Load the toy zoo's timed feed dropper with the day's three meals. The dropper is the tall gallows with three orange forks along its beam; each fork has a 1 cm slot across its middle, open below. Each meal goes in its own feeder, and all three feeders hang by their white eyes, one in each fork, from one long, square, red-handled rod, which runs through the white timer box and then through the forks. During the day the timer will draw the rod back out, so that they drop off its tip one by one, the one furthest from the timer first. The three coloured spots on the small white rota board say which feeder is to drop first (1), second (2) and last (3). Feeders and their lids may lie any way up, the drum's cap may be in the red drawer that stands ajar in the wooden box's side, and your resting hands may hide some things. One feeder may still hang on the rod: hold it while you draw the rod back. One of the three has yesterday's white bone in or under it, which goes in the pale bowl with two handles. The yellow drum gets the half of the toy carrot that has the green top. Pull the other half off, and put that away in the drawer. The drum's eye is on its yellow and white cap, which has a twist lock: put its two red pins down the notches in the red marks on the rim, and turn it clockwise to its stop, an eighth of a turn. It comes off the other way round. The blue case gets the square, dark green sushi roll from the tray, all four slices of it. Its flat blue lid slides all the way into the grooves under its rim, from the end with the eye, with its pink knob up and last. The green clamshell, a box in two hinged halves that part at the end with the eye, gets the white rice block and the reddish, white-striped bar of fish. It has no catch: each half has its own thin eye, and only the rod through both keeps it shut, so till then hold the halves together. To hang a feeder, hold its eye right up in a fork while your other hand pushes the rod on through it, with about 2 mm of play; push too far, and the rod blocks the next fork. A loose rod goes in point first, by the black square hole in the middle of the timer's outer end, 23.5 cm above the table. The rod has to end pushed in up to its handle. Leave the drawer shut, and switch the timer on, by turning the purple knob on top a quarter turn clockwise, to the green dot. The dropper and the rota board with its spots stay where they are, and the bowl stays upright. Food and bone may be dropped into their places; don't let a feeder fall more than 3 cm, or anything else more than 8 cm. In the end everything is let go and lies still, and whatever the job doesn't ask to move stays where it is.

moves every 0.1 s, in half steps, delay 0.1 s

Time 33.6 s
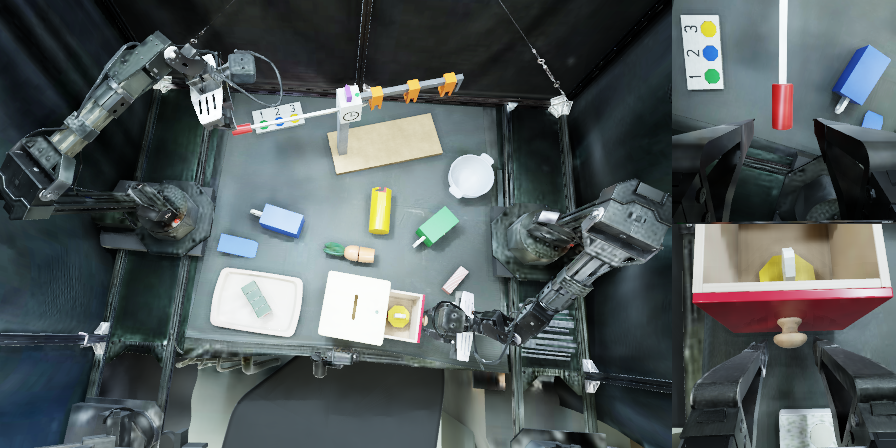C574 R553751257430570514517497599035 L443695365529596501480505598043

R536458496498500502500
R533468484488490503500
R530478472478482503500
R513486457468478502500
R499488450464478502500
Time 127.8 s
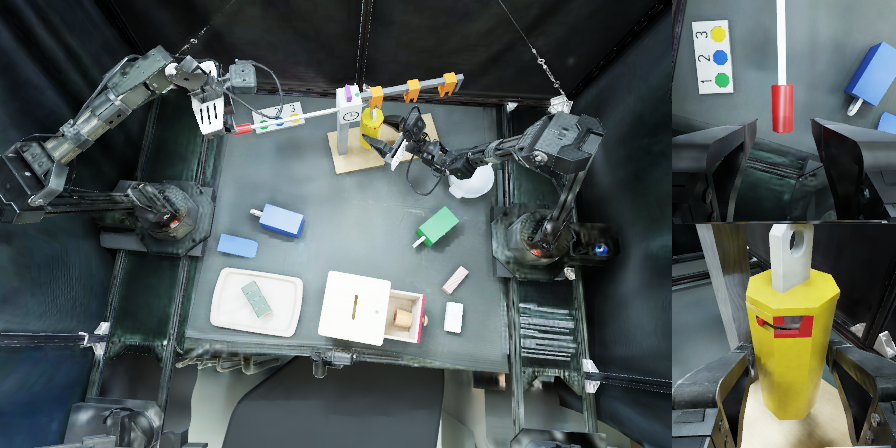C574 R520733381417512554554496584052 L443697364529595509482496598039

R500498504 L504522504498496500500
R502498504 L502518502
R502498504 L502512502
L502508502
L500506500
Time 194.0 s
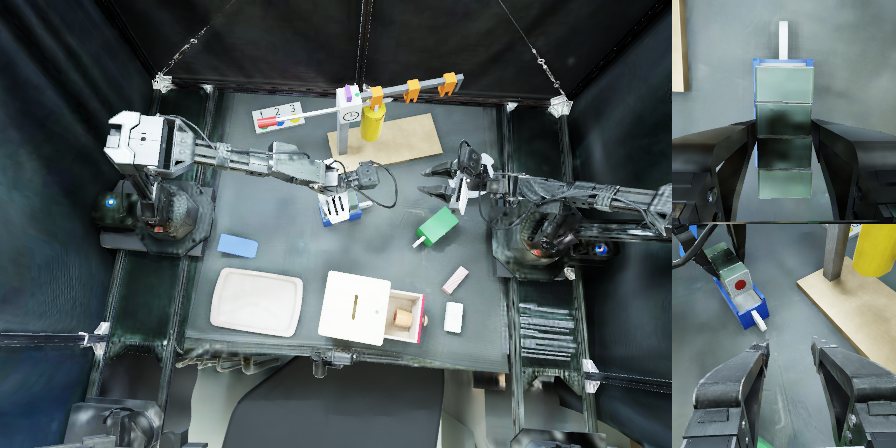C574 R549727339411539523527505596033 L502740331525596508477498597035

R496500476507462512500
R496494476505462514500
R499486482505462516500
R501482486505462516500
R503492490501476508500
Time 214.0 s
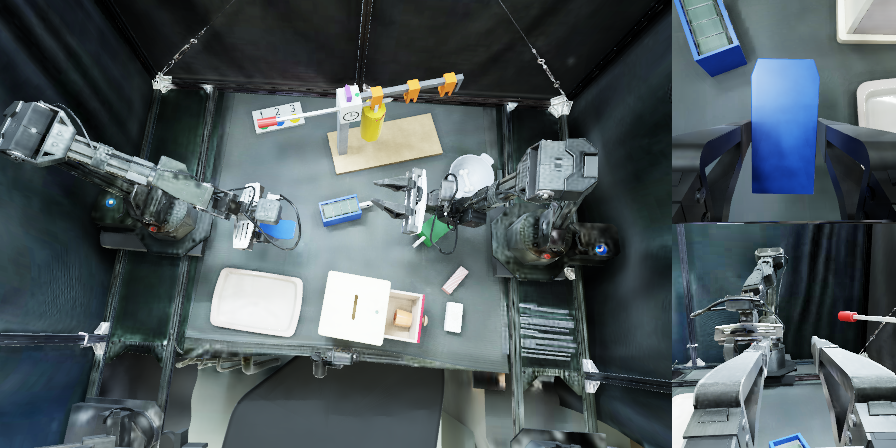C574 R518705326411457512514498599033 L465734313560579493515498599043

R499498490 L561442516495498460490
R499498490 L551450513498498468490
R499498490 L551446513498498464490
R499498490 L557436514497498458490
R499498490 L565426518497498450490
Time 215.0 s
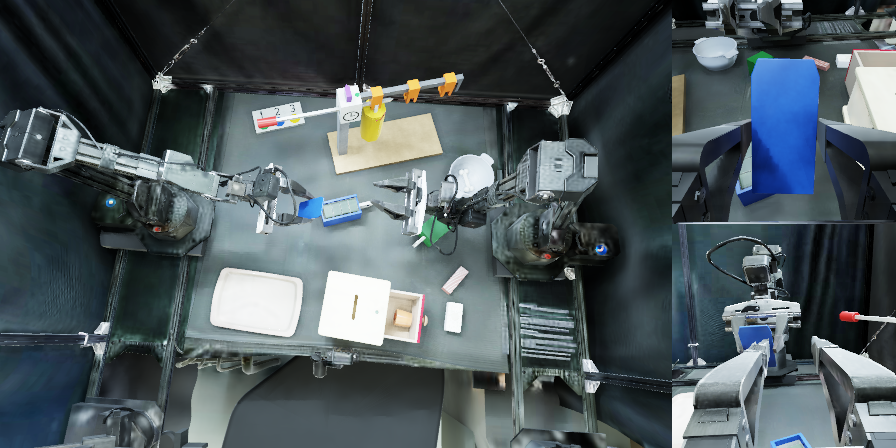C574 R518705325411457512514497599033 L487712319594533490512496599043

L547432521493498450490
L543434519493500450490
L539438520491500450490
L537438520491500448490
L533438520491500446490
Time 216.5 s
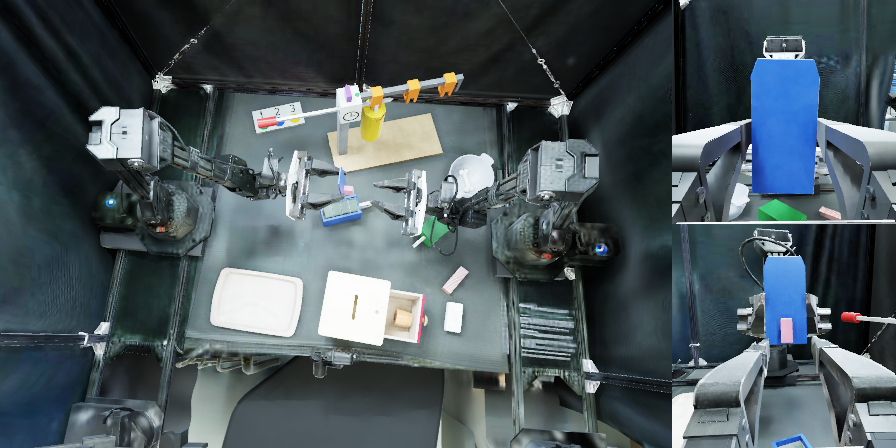C574 R518705325411457511514497599033 L504694326592461491510501600043

L508474499499500490490
L504474500501500492490
L504476500501500492490
L502474500501500492490
L502476500499502492490
L502476500499500492490
L502474500499500492490
L502474498499502492490
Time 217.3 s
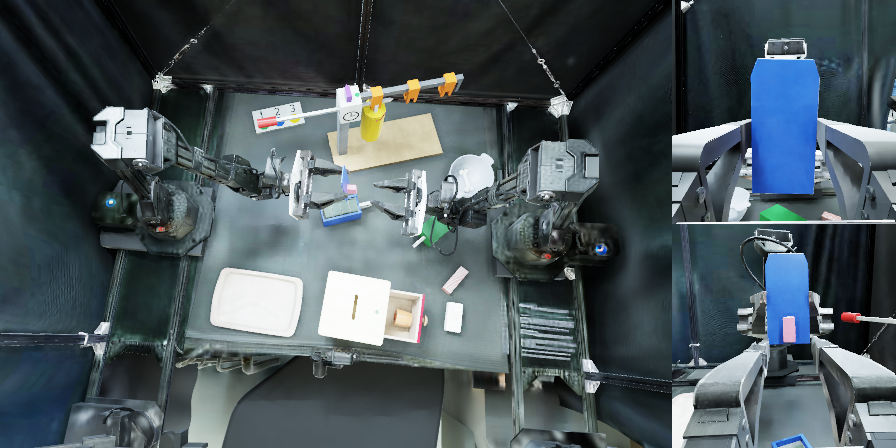C574 R518705324411457511514497599033 L505693327591460492509501600044

L502476500501502492490
L502474500501500492490
L502476500499500492490
L502476500499500492490
L502476500499500492490
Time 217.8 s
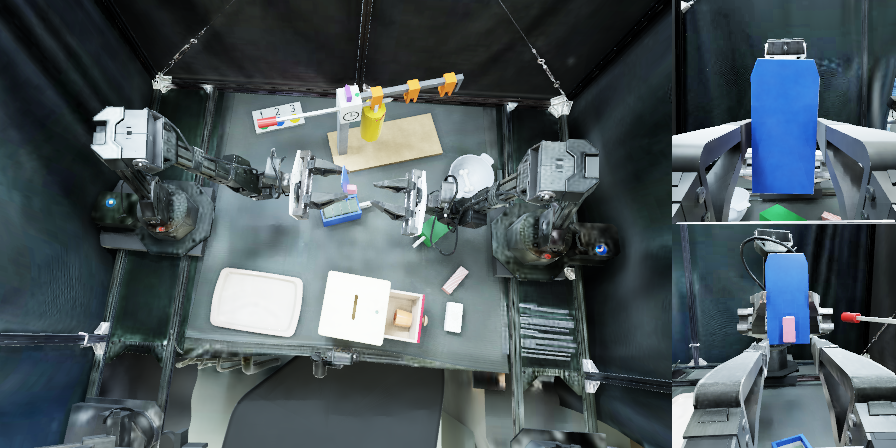C574 R518704324411457511514497599033 L505693327591460491509501600044

L502476502499500492490
L502476500499500492490
L502476500499500492490
L502476500501500492490
L502476498501502492490
L502476498501502492490
L502476500499500492490
L502474500499500492490
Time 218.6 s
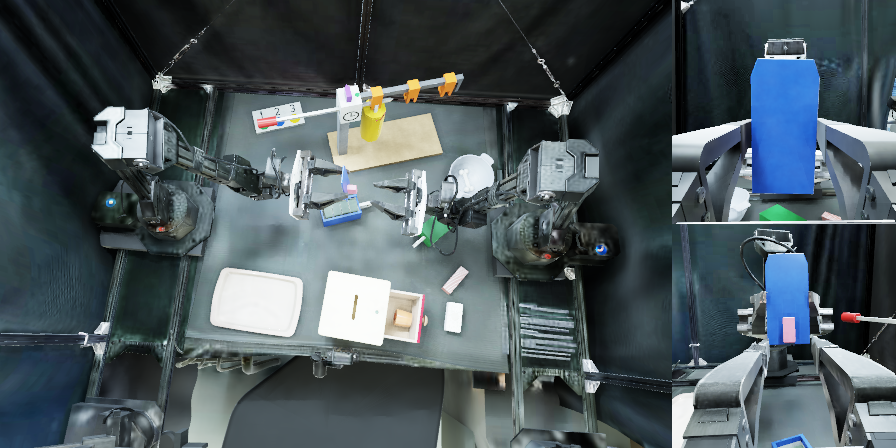C574 R518704324411457511514497599033 L505693327591460492509500600044

L502474500501500492490
L502476500501500492490
L502476498499502492490
L502474498499502492490
L502474498499502492490
L502476500502500494490
L502476498502500494490
L502474498499502492490
L500472500499502492490
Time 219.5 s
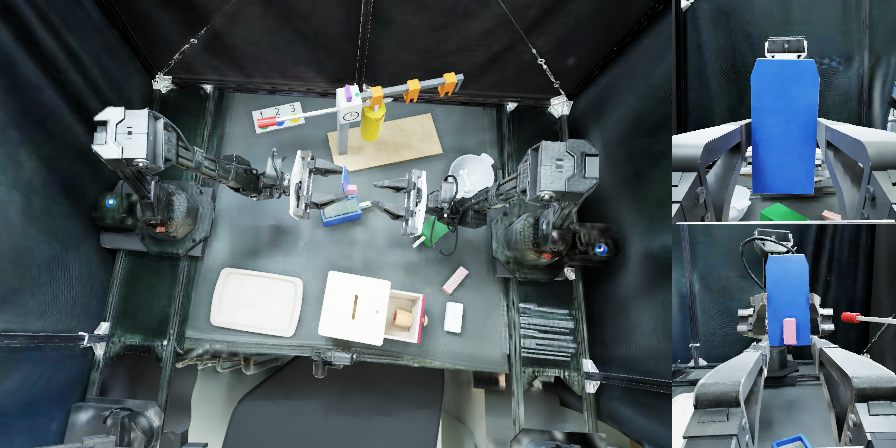C574 R518704324411457511514497599033 L505694327592461492509500600044

L500472500499500492490
L500472500499500492490
L500472500499500492490
L500472498501502490490
L500472498501502490490
L500472498499502492490
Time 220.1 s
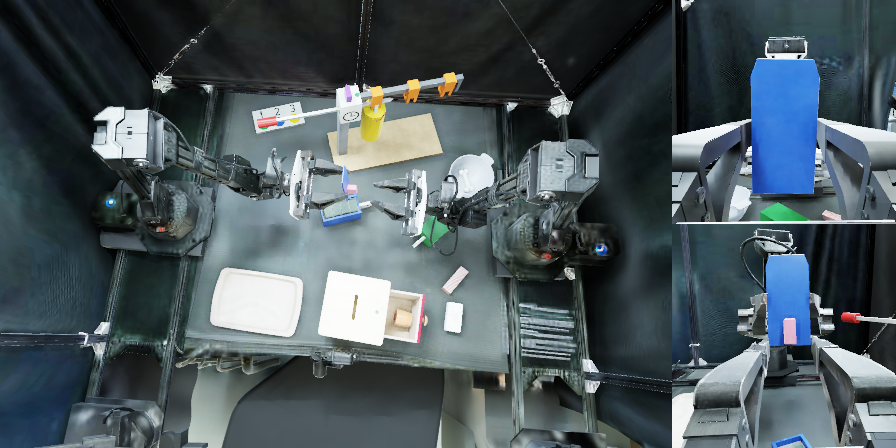C574 R518704324411457511514497599033 L505694327591460491509500600044

L502472500499500492490
L502474500499500492490
L500474500499500492490
L500474500499500492490
L500474502499500492490
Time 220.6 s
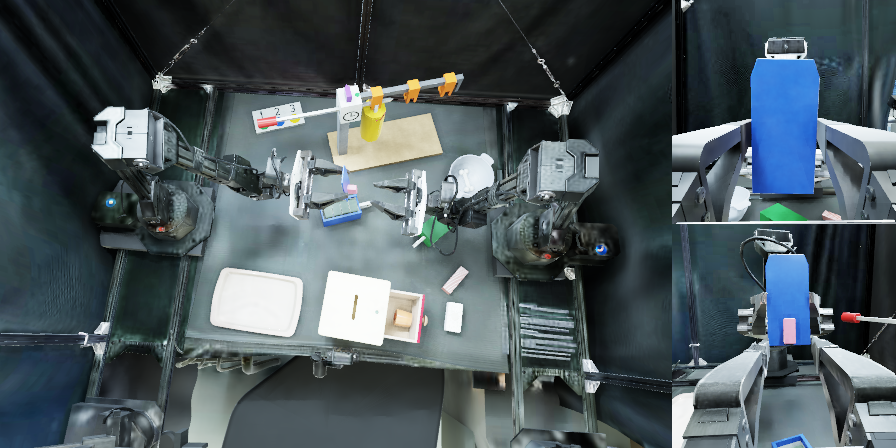C574 R518704324411457511514497599033 L505694327591461492509500600044

L500474498499502492490
L500474498499502492490
R488502503500498502500 L500488500500500496490
R476506506 L502502500500500500490
R467508510498496502500
R463510512 L500494500
R465506514 L498488498
R471500514 L498486498
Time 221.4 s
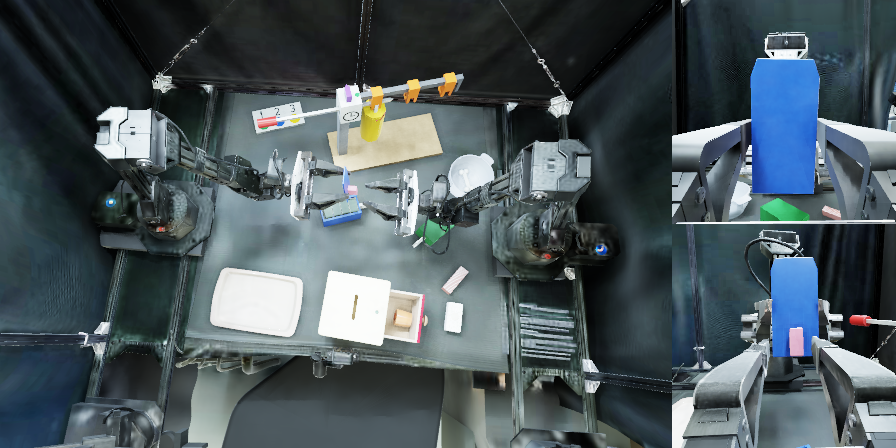C574 R513704324411455508511497599033 L505695327592462492509501600044

R477498514 L498486498
R485500511 L498486498
R487498511 L498486500
R485496509 L498486500
R483494511 L498486498
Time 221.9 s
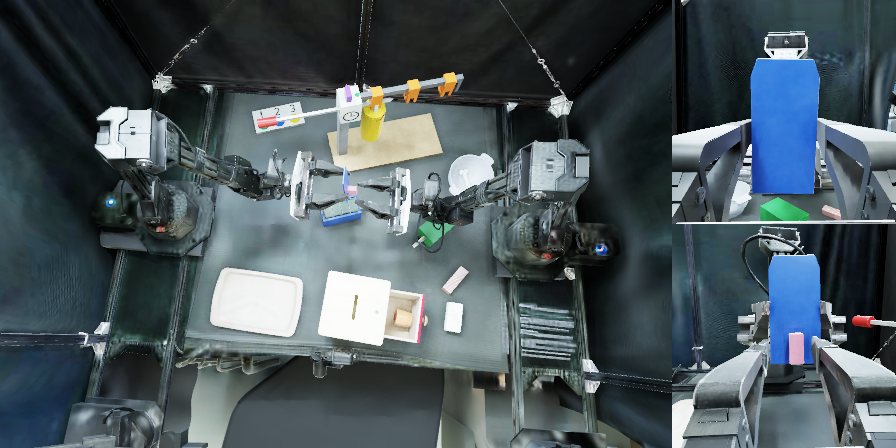C574 R509704325411456508510497599033 L505696327592462492509501600044

R483492511 L498486500
R487492511 L498486498
R493496510 L500488500
R497496508 L500486500
R497496508 L500488500
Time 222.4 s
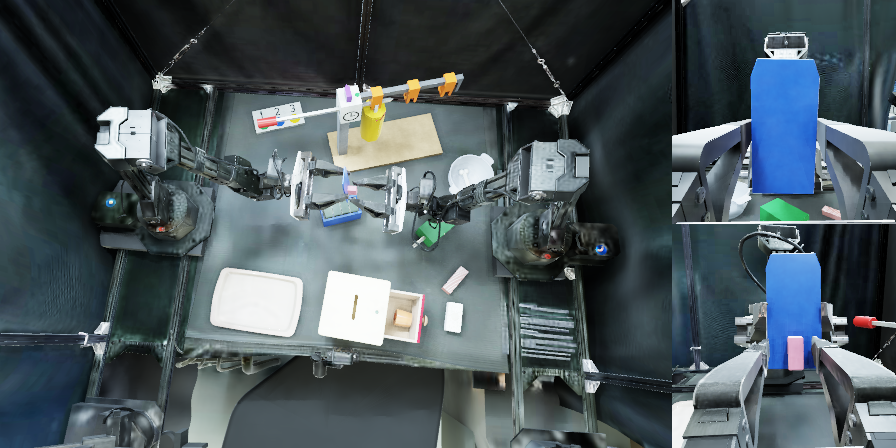C574 R506703325410456508511497599033 L505695327592462492509501600043

R497496508 L500488500
R499496508 L500488500
R499496508 L500486500
R499496508 L500488500
R499496508 L500488500
R499496508 L500488500
R499496508 L500488500
R498496506 L500488500
R498498504 L500488500
R500500504 L500488500
L500488500
L500488500
L500488500
L500488500
L500488500
L500488500
L500488500
L500488500
R500506502500500500467 L500488500
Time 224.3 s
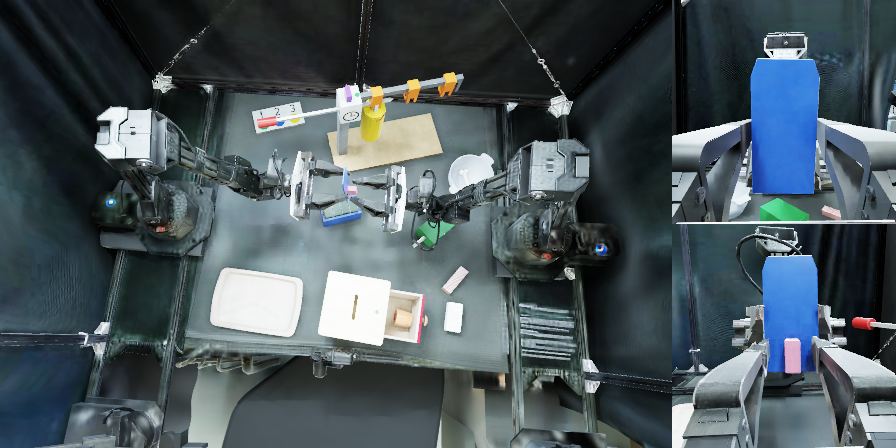C574 R506703326411456509511498599033 L505695327592462492509501600043

R500508504500500502467 L500488500
R498510502500498500481 L500488500
R498510502500498498489 L500488500
R498510500500500498489 L498488500
R498510498500500498489 L498490500
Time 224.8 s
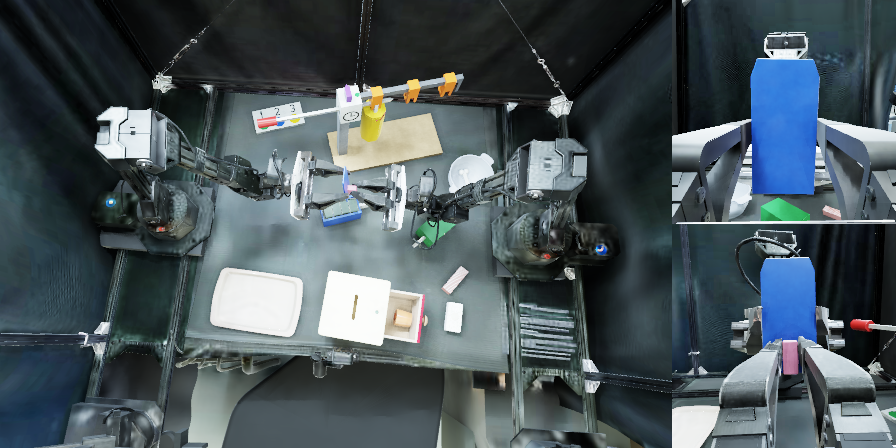C574 R506703326411454509511498599011 L505696327592462492509501600043

R498508498 L500488500
R498510498 L500488498
R498510498 L500488498
R498510498 L498488498
R498510498 L498490500
R498510498 L498490500
R498510498 L500488498
R498508498 L500488498
R498510498 L500490498
R498510498 L498490500500500498522
R498510498 L498490500500500498522
R498510498 L500488498500500498519
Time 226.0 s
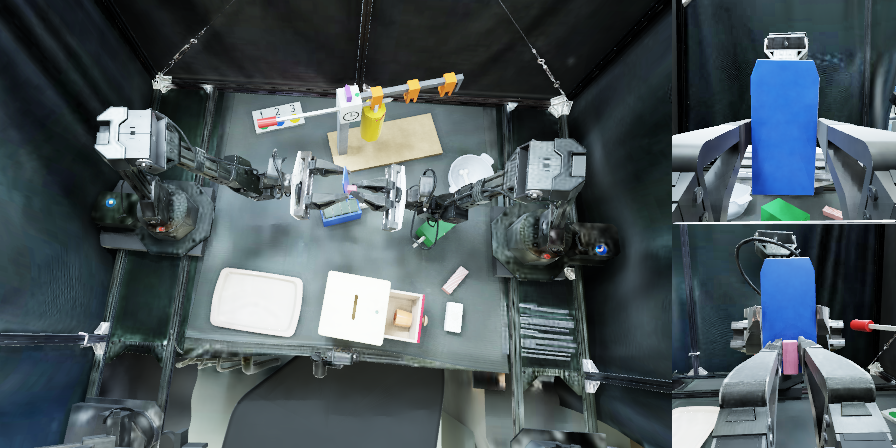C574 R506703327411454509511498599011 L505695327592462492509501600053

R500504498 L500492498
L500494500
L500496500
L500496500
L484504501
L466510504
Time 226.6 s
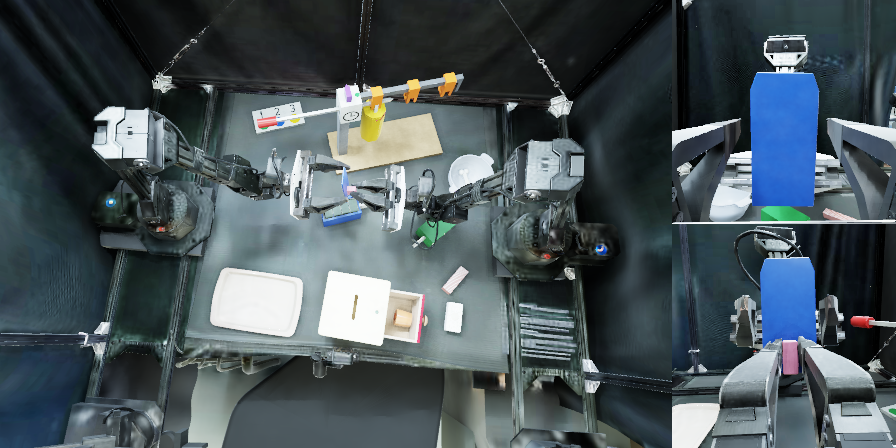C574 R506704327411455509511498599011 L505694327592461492509501600064

R516510499502500498490 L454516505
R532518498 L450518507
R539536508501494482490 L458536509501494510500
R537546518500490470490 L466550508499490520500
R534540524500488462490 L476568502500488530500
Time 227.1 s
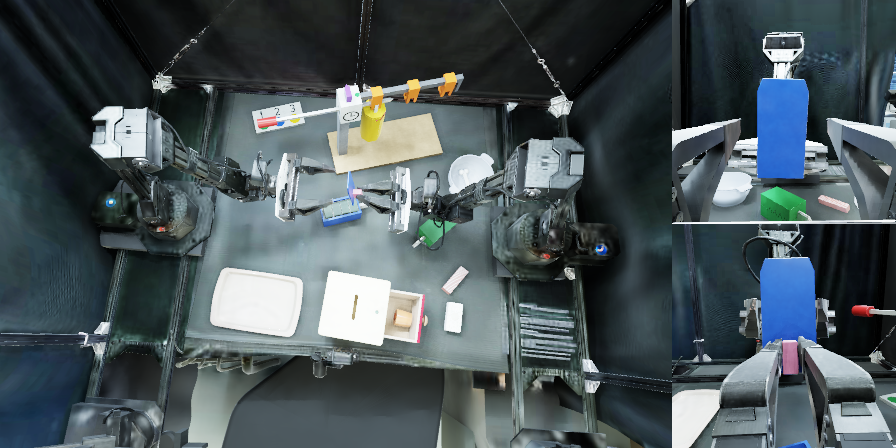C574 R510709327408461506508497600011 L497699328593464493508502600064

R531530520500486462490 L482578493498488536500
R531518512500484462490 L481584489499486540500
R531512510499482460490 L477584489499486542500
R530506506501482460490 L473584492499486542500
R529502508503484460490 L470584494499486544500
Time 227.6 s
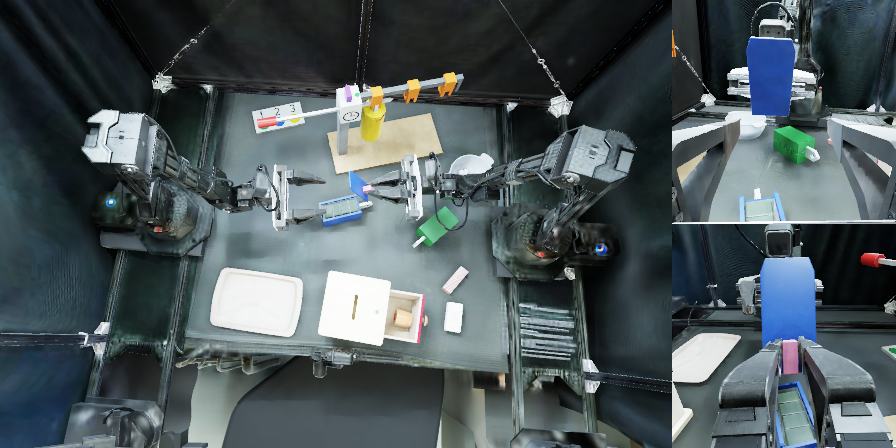C574 R516714331401490495495498600012 L493715327599490504497504600064

R529502508507486459490 L466586496499486544500
R527504512509488459490 L464584498499486542500
R527510516512490461490 L464582500499486542500
R527516520514492461490 L464580502499484542500
R529530520514494461490 L466582502499486542500
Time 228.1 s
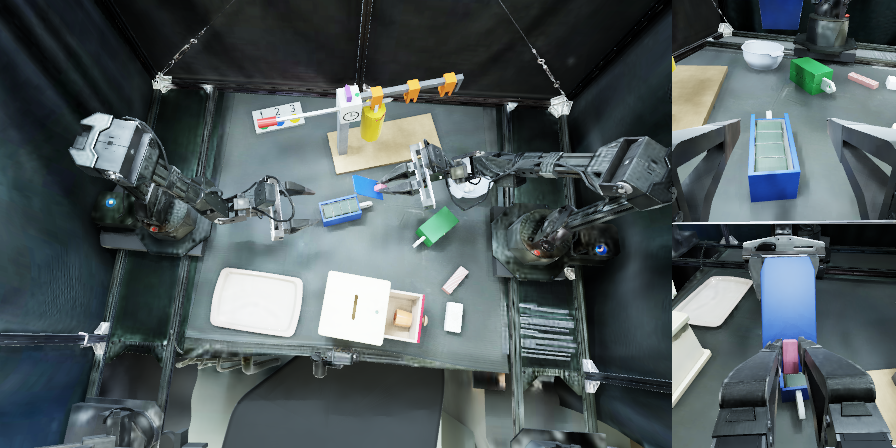C574 R523717332404523485485499599012 L486732326597521515484502599064

R532538524514494461490 L470582500497486542500
R536550524514496461490 L486578503498488538500
R538554528514496461490 L502574502498490534500
R540558526514496461490 L522558505499494522500
R542562525512496461490 L534544506499498510500
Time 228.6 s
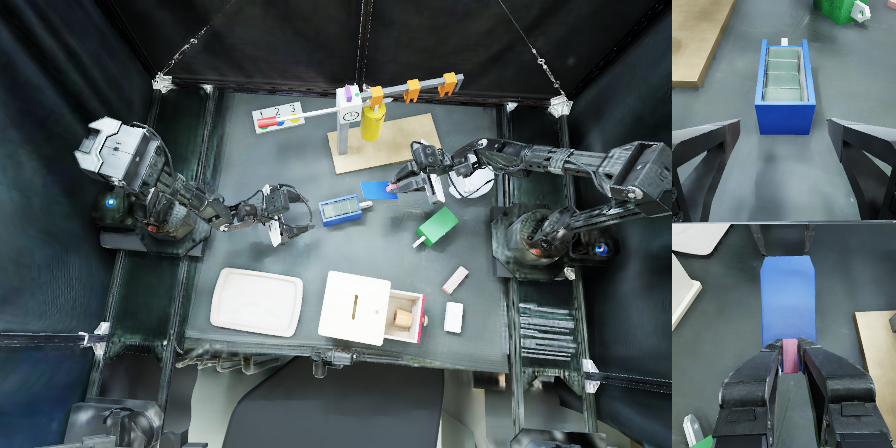C574 R532729336417553484480498598011 L483748327585547522476499597064

R527544520508498473490 L527526508
R527546520508498473490 L515514509
R533558520508496469490 L506506504
R527548518506496476490 L502504504
R521546517505496478490 L502502504
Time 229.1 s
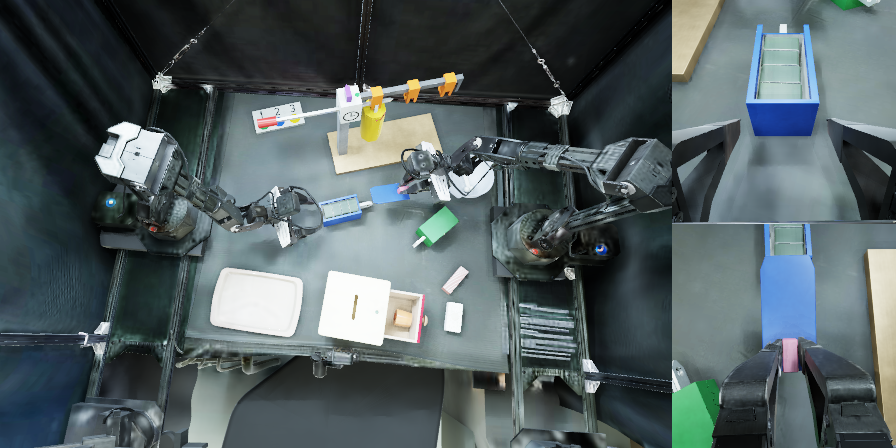C574 R541741339432572485476498597011 L487752327584549522475498597064

R517548515504496476490 L504502504
R511536509505498482490 L502502504
R488518503503498492490 L502502504
R470506496 L502502504
R463502492 L502502504
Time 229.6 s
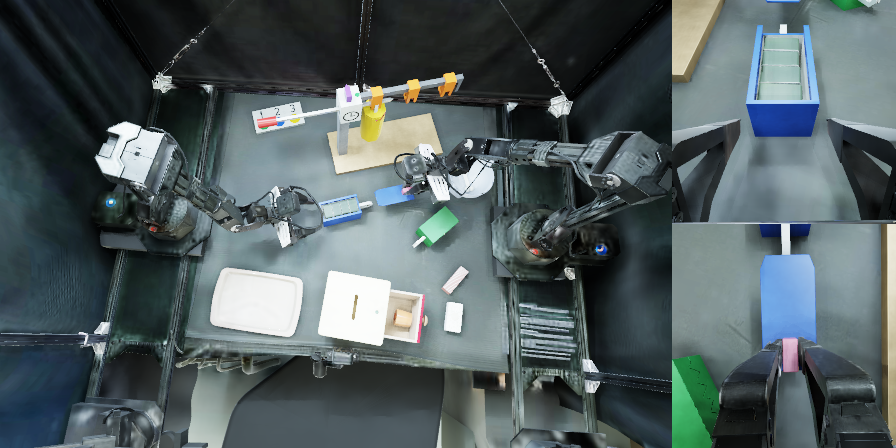C574 R543749341443581486475499597011 L487752327584549522475498597064

R474500496 L502502504
R476500498 L502502502
R476500498
R476500496
R476498494
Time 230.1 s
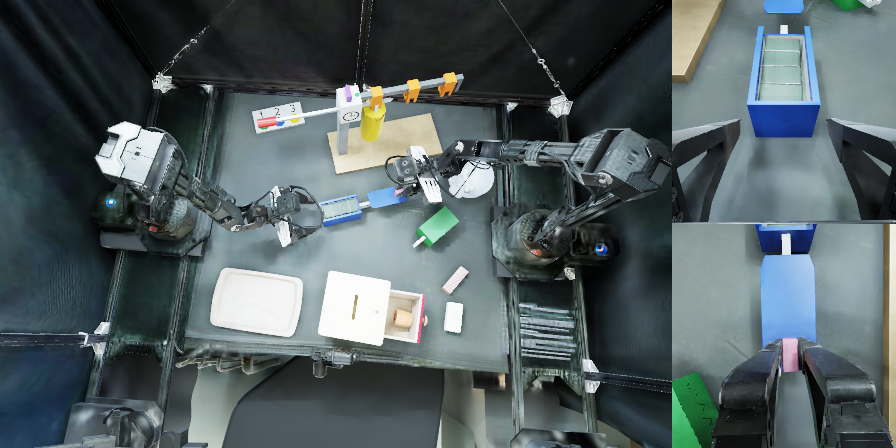C574 R539749340443581486474499597011 L487752327584549522475498597064

R476498496
R476498496
R482498497
R488498499
R490498501
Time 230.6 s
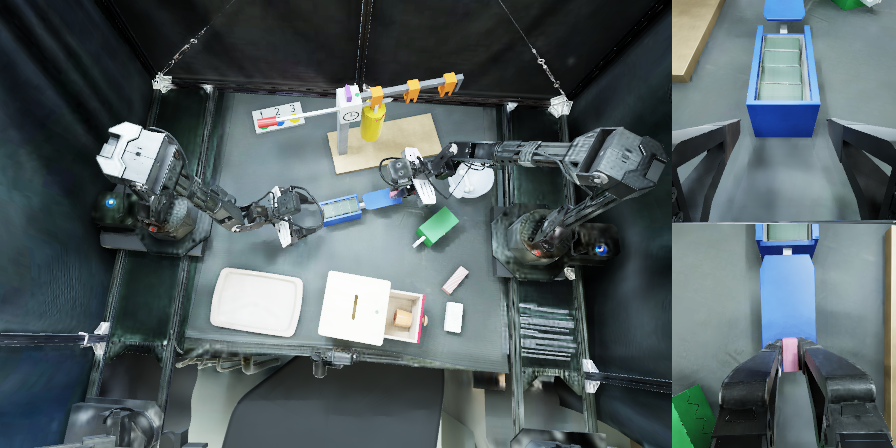C574 R536749339443581486474499597011 L487752327584549522475498597064

R492498501
R492496501
R492498499
R492498499
R492498499
R492498499
R492498499
R492498499
R494498500
R496498502
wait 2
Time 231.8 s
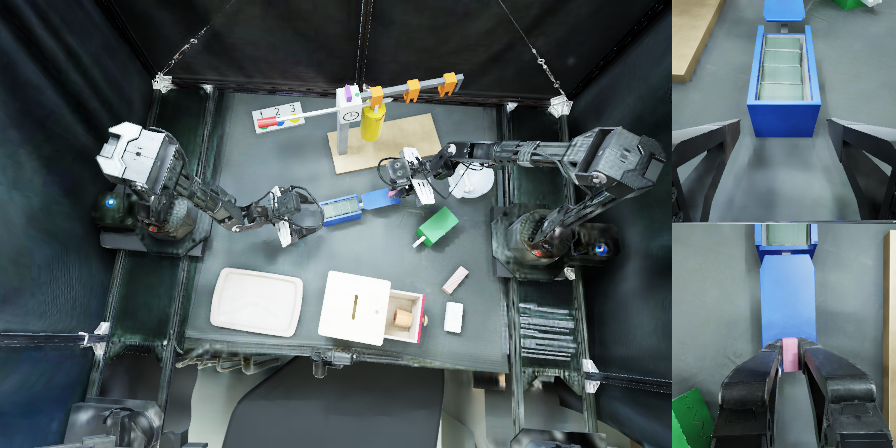C574 R535749339443581486474498597012 L487752327584549523475498597064

hold
L510506503
L520512505
L516510505
L516510505
L516510503
L516510505
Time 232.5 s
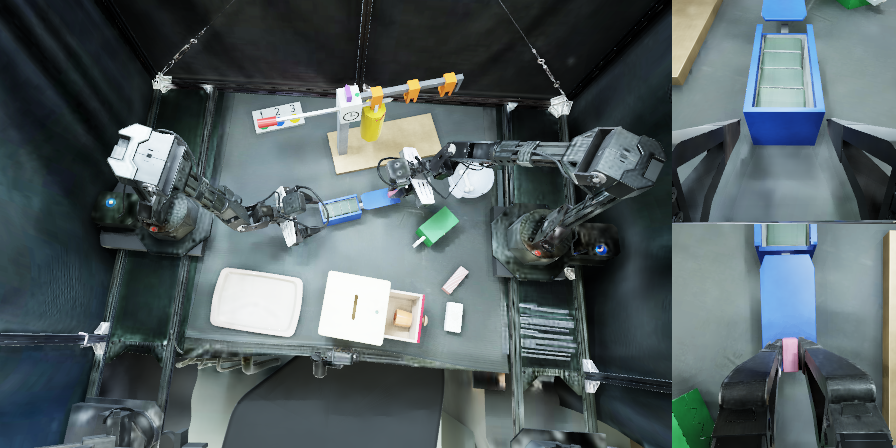C574 R535749339443581486474498597012 L490754328584550523475498597064

L510506503
L508506503
L512506503
L514508503
L514508503
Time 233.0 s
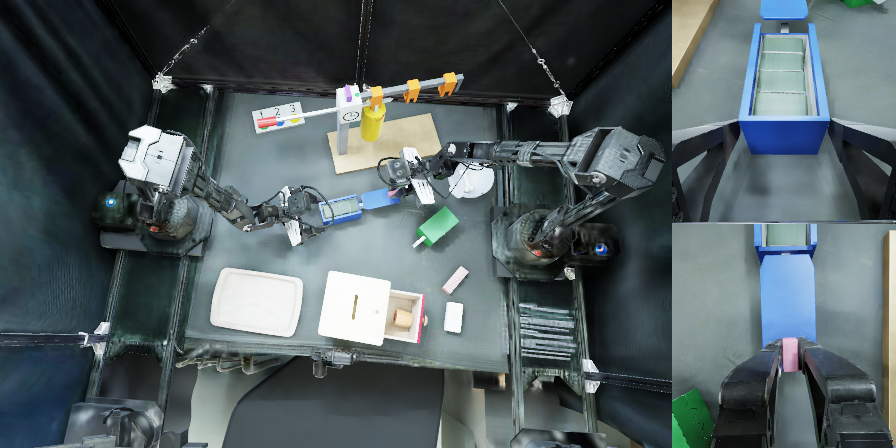C574 R535749339443581486474498597012 L493756329584550523475498597064

L510504501
L504500502
hold
hold
L500500500500500500460
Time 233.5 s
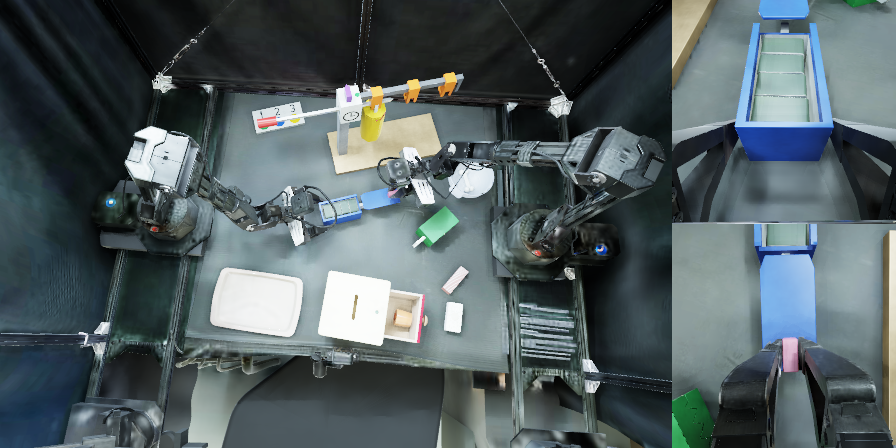C574 R535749339443581486474498597012 L494757329584550523475498597064

L500500502500500500460
L500500500500500500460
L500498500500500500460
L500498500500500500460
hold
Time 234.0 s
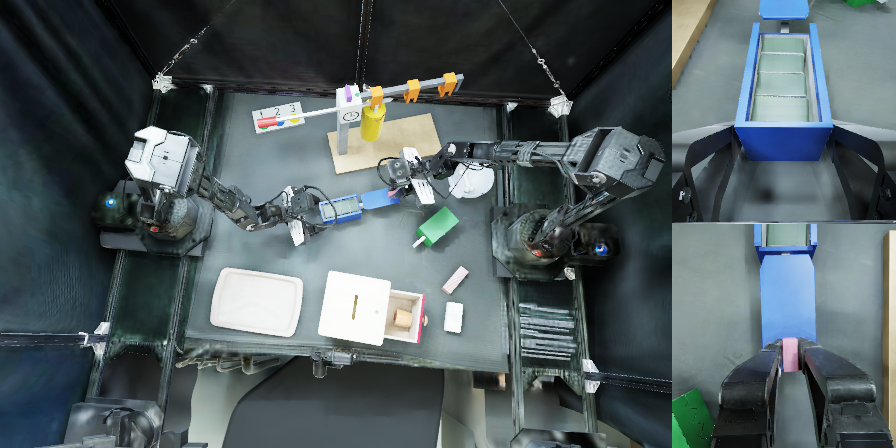C574 R535749339443581486474498597012 L494757329584550523475498597054

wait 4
R496500496502502498490
R490500495502504496490
R486500493
R484500495
R490502497
R496500500
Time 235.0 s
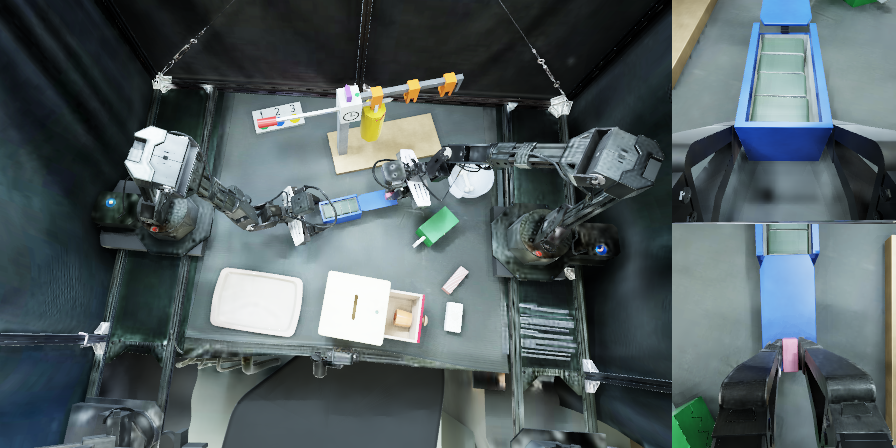C574 R533749338444582487476499597012 L494757329584550523475498597054

hold
hold
hold
R492500501
R486498501
R484500497
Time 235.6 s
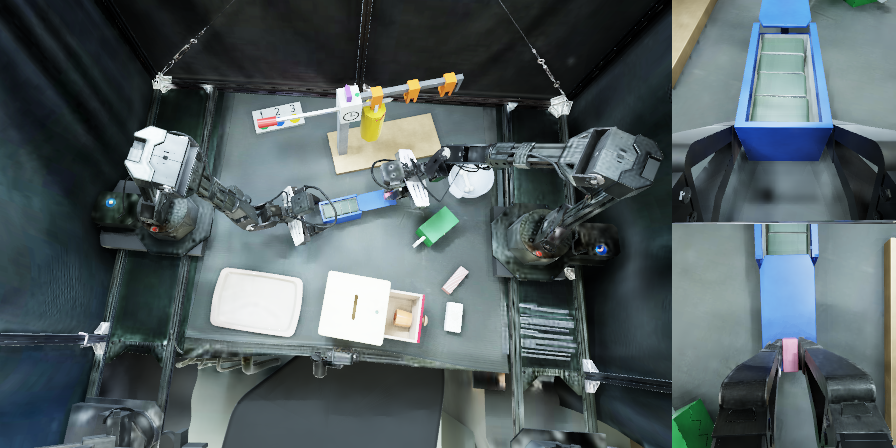C574 R532749338444582487476498597012 L494757329584550523475498597054

R484500495
R482500495
R477500491
R477496491
R479494491
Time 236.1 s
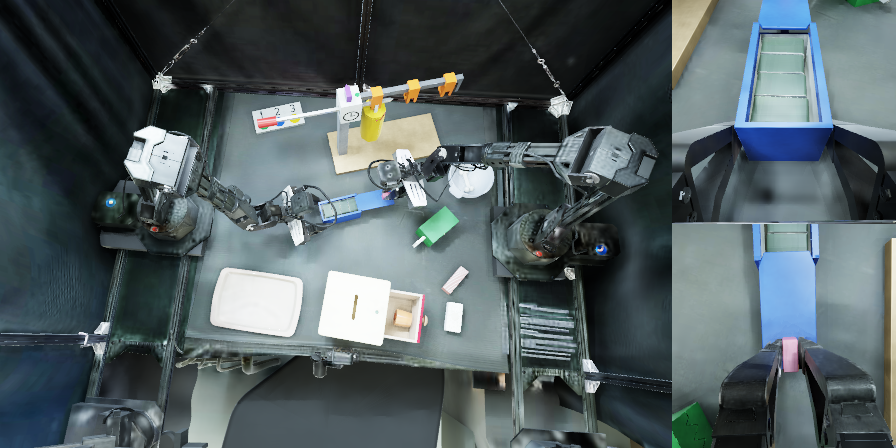C574 R531750338446583487476499597012 L494757330584550523474498597054

R479492489
R479492489
R479490491
R479490491
R481492491
R490494497
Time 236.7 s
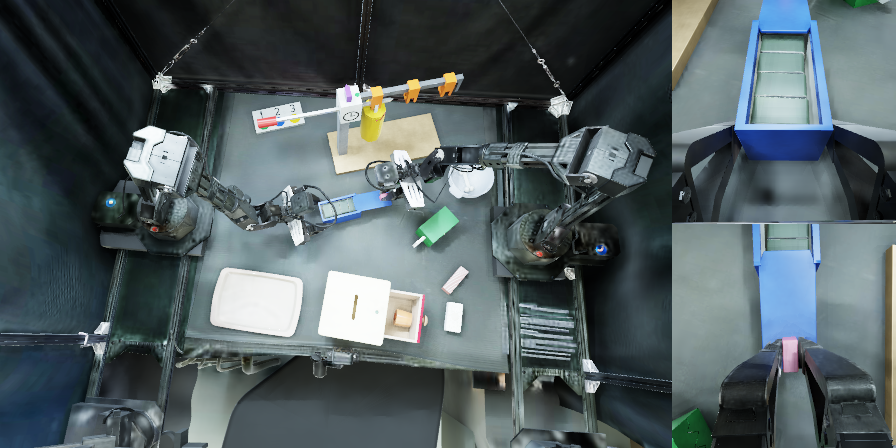C574 R529750337445583487475498597012 L494757329584550523475498597054

R492494497
R492494497
R492494497
R492494497
R492494497
R492494497
R494496496
R496496496
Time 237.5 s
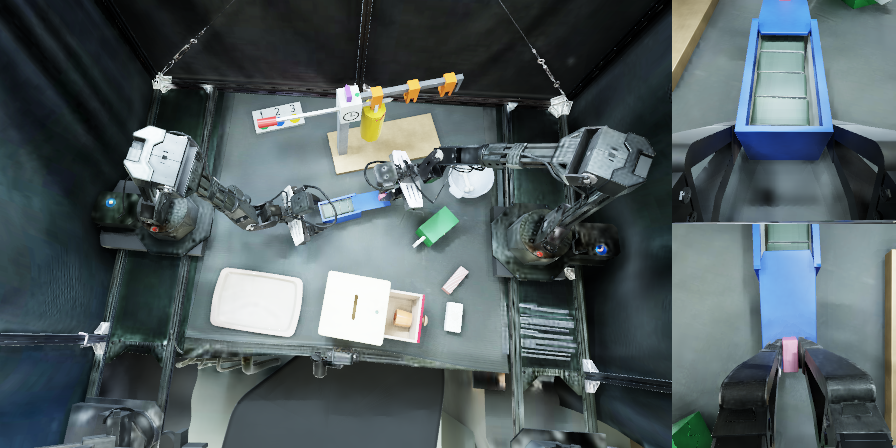C574 R529750337445582487476498597012 L494757329584549523475498597054

R496496496
R498496498
R496496498
R496496496
R498496498
R498496498
R498496498
R498496498
R498496498
R482496493
R465498490
R453498487
R449498487
R439494482
R441494482
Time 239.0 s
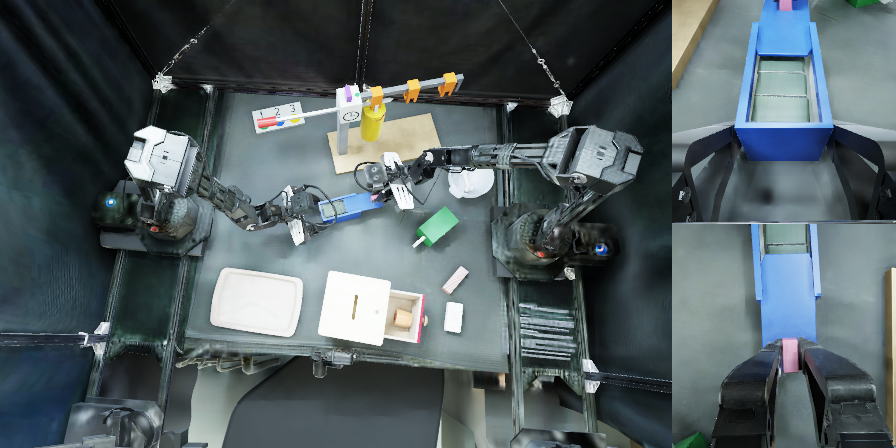C574 R522750336445582487477499597012 L494757330584550523475498597054

R453498489
R463500492
R470502494
R482502497
R486502497
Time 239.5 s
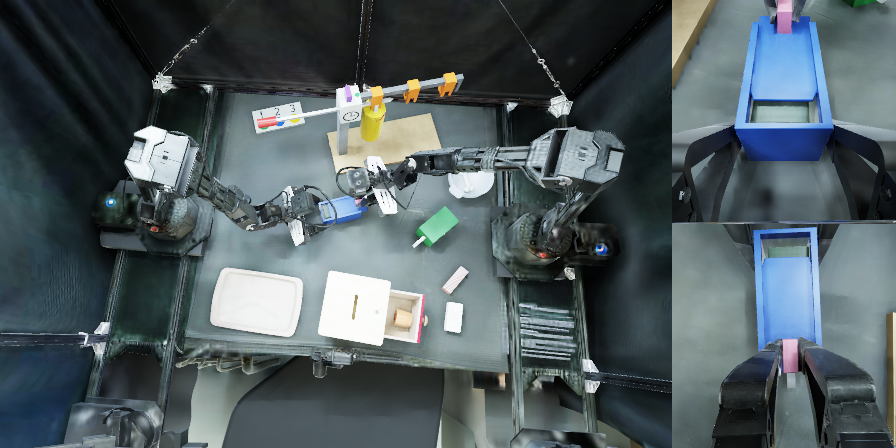C574 R512749333444582487476499597012 L494757329584550523475498597054

R488502497
R484502497
R484502497
R484502495
R488502497
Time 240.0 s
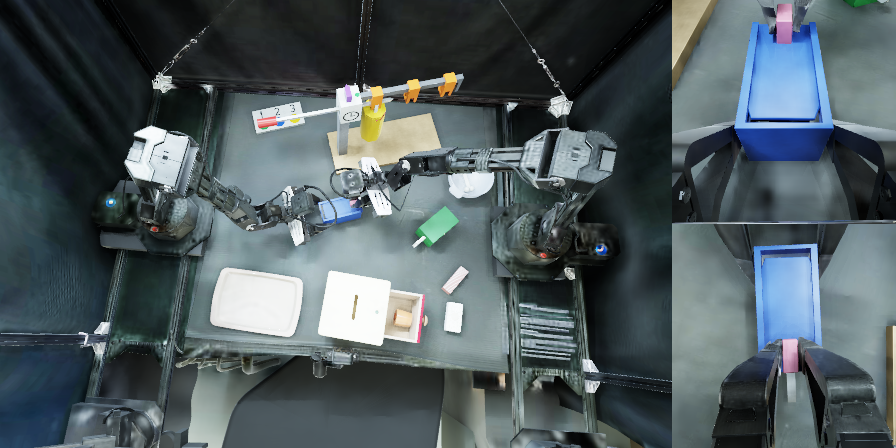C574 R509749332444582487476498597012 L494757329584550523475498597054

R492502499
hold
hold
hold
R498502500500500500540 L500500500500500500514
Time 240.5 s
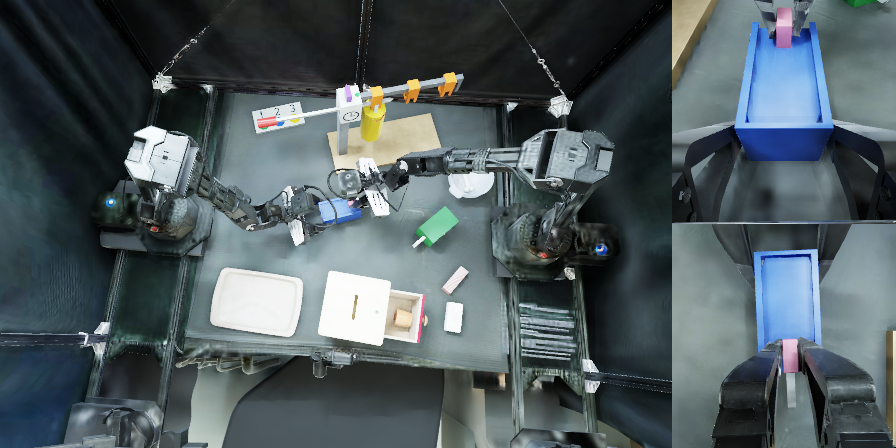C574 R508749332444582487476498597012 L494757329584550523475498597054

R498502500500500500540 L500500500500500500512
R500502500500500498540 L500500500500500500510
R502502504502500498525
R502502504502500500511
R504504504
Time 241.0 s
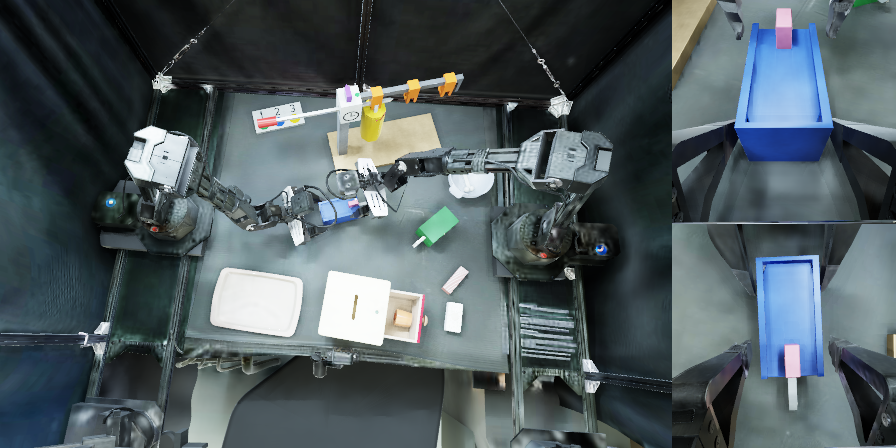C574 R507749332444582487476499597062 L494757329584550523475498597064

R504504504
R506504504
R506504504
R506504504 L486490497
R506504504 L469480492
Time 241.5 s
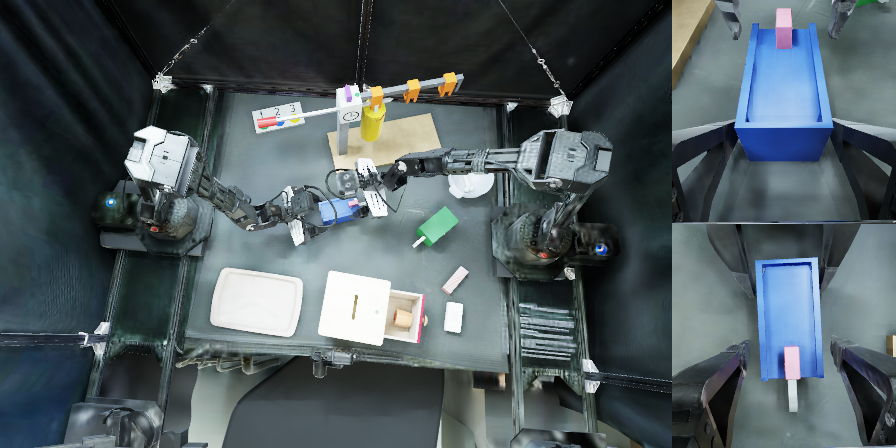C574 R507749332444582487476499597064 L494757329584550523475498597064

R506504502 L457476489
R506504502 L453474485
R504516502503498490500 L449474491
R500526500505498482500 L448472495498498502500
R494532498505498480500 L447466517496496504500
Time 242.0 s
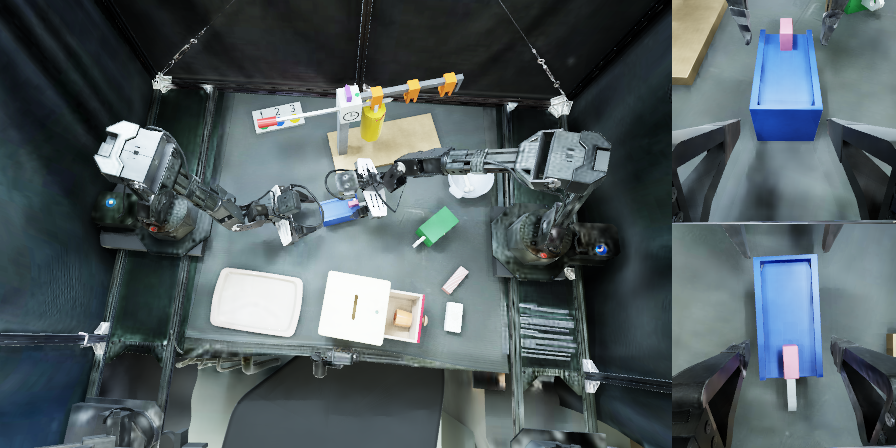C574 R507750332446584488477499597064 L486751328584549523474498597064

R494530498507496482500 L448460533492494505500
R496522500505496486500 L458468539494494506500
R496520502505498486500 L459472549492492506500
R496520502505498486500 L457468551491492509500
R494520502505498486500 L456466557491492509500
